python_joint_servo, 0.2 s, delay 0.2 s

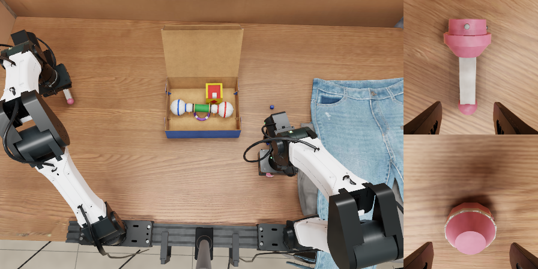R joints 16 83 40 -48 0 15, 194 -197 38, -3 0 -100, 0 -100 0, 56. L joints 28 131 107 -55 0 0, 434 471 66, 18 8 -98, 45 -89 0, 40. Camera -8 6 910, 33 1 -94, 3 -100 0
right.servo_j([0.277, 1.452, 0.696, -0.845, -0.007, 0.255])
right.gripper.move(0.056)
left.servo_j([0.483, 2.283, 1.868, -0.965, -0.001, 0.001])
left.gripper.move(0.040)

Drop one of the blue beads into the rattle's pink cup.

right.servo_j([0.304, 1.415, 0.756, -0.852, 0.048, 0.477])
right.gripper.move(0.043)
left.gripper.move(0.039)
